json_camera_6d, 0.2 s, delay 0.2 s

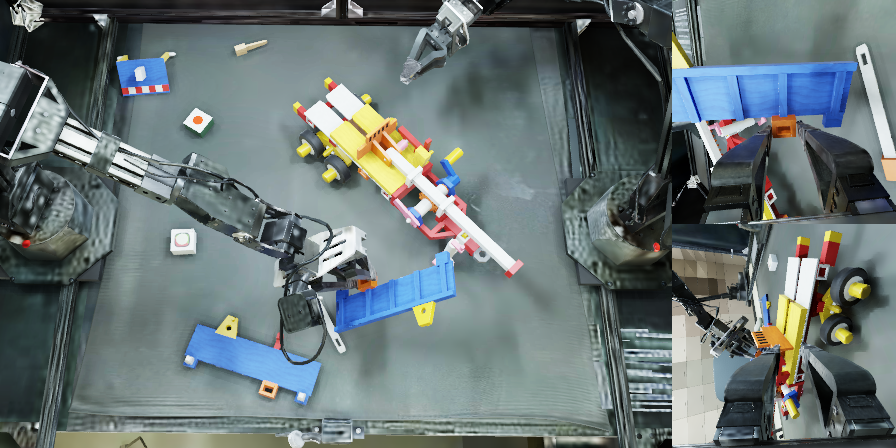R 114 -240 1012, -74 66 12, 17 1 99, 18. L 39 80 923, 66 42 62, -75 35 56, 24. Camera 993, 0 -35 -93
{"right": {"position": [0.114, -0.240, 1.012], "rotation": [-0.651, -0.750, 0.115, 0.165, 0.008, 0.986], "gripper": 0.018}, "left": {"position": [0.039, 0.080, 0.923], "rotation": [-0.022, 0.837, -0.546, -0.751, 0.346, 0.562], "gripper": 0.024}}

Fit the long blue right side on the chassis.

{"right": {"position": [0.114, -0.240, 1.012], "rotation": [-0.651, -0.750, 0.115, 0.165, 0.007, 0.986], "gripper": 0.019}, "left": {"position": [0.033, 0.063, 0.924], "rotation": [0.061, 0.761, -0.645, -0.652, 0.520, 0.552], "gripper": 0.000}}
